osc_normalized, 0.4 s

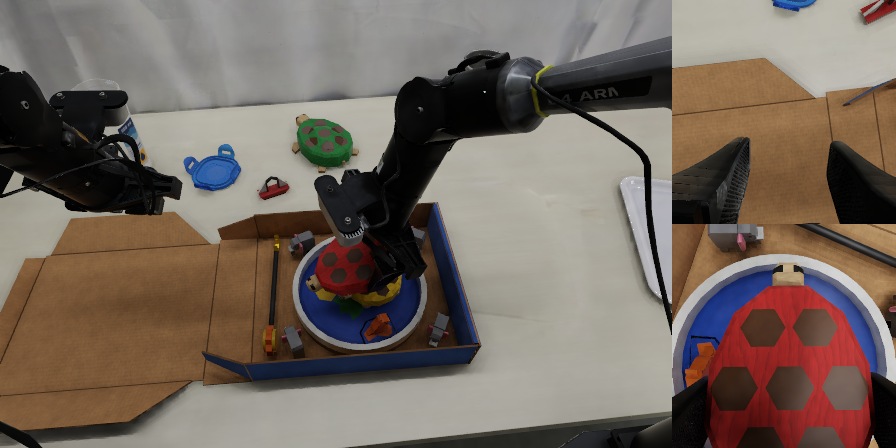R 258 -15 95, -9 31 -95, 94 34 2, 81. L 317 259 164, 40 -6 -92, -17 -99 -1, 44. Camera -49 37 548, 63 -4 -78, -9 -100 -2

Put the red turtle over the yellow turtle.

[-0.001, -0.003, -0.026, 0.000, 0.000, 0.000, -0.49, 0.000, 0.000, 0.000, 0.000, 0.000, 0.000, 0.11]
